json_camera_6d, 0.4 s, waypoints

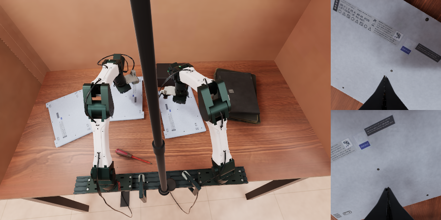R 81 -43 1023, 3 52 85, 22 -84 50, 0. L -236 -113 1081, 2 38 92, 53 78 -34, 0. Camera 906, -2 -55 -84
{"right": {"position": [0.081, -0.043, 1.023], "rotation": [-0.974, -0.174, 0.145, 0.224, -0.837, 0.500], "gripper": 0.000}, "left": {"position": [-0.236, -0.113, 1.081], "rotation": [0.849, -0.495, 0.185, 0.528, 0.780, -0.337], "gripper": 0.000}}

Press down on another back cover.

{"right": {"position": [0.077, -0.033, 1.024], "rotation": [-0.980, -0.158, 0.122, 0.199, -0.823, 0.531], "gripper": 0.000}, "left": {"position": [-0.246, -0.109, 1.079], "rotation": [0.844, -0.499, 0.197, 0.536, 0.769, -0.349], "gripper": 0.000}}
